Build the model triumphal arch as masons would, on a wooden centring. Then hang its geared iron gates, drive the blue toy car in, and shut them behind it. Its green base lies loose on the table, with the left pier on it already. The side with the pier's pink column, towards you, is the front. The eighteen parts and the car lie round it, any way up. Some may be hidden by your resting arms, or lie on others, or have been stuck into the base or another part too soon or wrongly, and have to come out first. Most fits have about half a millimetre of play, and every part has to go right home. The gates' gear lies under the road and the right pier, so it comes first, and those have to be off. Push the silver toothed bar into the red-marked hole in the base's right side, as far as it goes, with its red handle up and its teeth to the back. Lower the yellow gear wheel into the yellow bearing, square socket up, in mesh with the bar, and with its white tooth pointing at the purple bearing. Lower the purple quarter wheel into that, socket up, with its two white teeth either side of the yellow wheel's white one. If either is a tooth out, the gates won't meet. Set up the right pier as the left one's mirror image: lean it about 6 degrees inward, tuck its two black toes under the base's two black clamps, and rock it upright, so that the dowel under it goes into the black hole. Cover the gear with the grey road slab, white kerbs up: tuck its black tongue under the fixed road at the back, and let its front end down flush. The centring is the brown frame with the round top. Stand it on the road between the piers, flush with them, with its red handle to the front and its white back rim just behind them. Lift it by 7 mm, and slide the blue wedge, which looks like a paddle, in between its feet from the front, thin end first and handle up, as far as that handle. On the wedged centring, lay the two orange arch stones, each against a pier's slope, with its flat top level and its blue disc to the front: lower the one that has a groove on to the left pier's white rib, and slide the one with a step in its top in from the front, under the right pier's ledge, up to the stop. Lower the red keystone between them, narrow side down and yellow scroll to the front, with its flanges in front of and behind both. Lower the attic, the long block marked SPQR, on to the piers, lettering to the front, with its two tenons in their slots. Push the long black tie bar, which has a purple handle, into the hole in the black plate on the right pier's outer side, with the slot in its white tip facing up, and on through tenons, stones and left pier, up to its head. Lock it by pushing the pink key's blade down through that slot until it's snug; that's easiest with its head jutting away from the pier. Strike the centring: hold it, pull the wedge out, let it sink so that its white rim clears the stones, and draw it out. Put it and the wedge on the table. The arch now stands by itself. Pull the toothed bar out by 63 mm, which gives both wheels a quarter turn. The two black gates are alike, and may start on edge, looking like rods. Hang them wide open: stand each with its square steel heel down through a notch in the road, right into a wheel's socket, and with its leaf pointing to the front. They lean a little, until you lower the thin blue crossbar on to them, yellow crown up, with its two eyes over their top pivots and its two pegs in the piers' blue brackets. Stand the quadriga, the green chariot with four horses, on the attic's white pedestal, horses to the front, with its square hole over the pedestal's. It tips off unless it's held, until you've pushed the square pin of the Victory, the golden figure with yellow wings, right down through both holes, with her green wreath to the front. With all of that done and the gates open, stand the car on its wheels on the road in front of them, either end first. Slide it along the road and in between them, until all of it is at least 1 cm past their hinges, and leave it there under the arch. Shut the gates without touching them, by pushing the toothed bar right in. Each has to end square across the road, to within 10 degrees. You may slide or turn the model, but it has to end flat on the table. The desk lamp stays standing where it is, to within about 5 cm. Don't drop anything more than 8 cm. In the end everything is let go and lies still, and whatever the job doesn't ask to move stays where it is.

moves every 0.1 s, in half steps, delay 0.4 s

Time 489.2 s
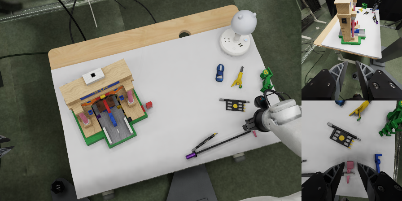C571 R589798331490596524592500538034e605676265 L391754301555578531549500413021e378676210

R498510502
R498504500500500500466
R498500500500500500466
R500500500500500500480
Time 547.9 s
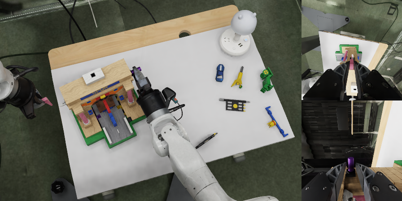C571 R482755362456499590500600501025e549725241 L420734329523597511455501589009e390635254

R513502473 L508508505
R510502479 L506506505
R507502487 L504504504
R505500492 L504506502
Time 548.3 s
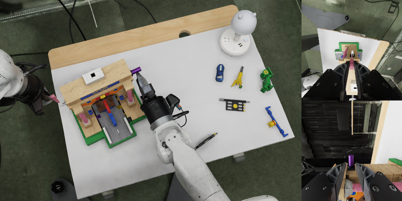C571 R485755356456499590500600501025e552725236 L425735331523597511456501590009e392636257

L504510502
L504512502
L506510503
L506510503
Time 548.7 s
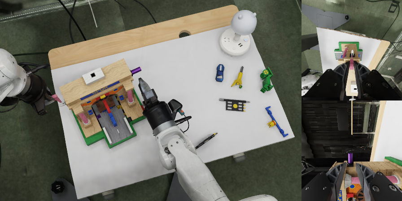C571 R487755352456500590500600500025e554724233 L426736332523597511456501590009e392636258

L504508502
L502504502
hold
hold
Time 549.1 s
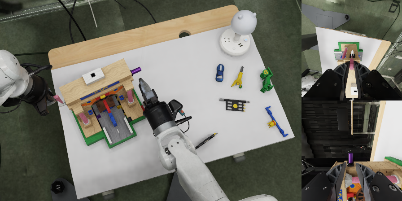C571 R487755352456500590500600500025e554724233 L427739332523597511456501590009e393637259

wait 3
L500504502
L498508502
L498508500
hold
hold
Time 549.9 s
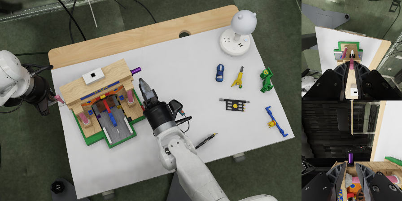C571 R487755352456499590500600501025e554724233 L427739332523597511455501590009e393638259

hold
hold
L500504500500500502491
L502506500500498504491
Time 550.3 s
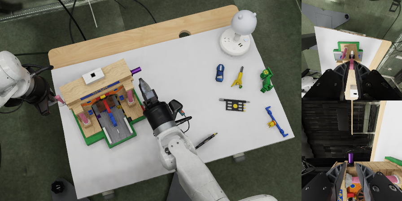C571 R487755352456499590500600501025e554724233 L427740332524597511455501590009e393639260

L500508498
L502508496
L502510498
L502510498
L500506498
hold
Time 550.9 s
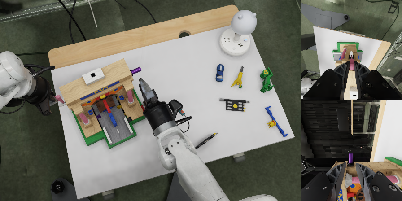C571 R487755352456499590500600501025e554724233 L427741333522597511455500589009e394639260

hold
hold
L500508500
L500514500
